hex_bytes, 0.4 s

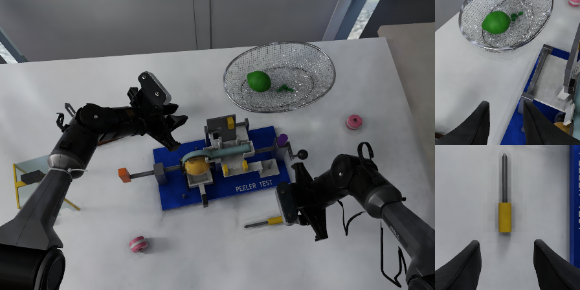R 167 813 202, -33 94 -6, -21 -1 98, 44. L -88 706 387, 61 64 46, 59 1 -80, 29. Camera 893, 0 91 41, 100 0 0

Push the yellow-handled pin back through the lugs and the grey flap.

8008008008008008008F27FB7FB8017FC7FA7FCB38
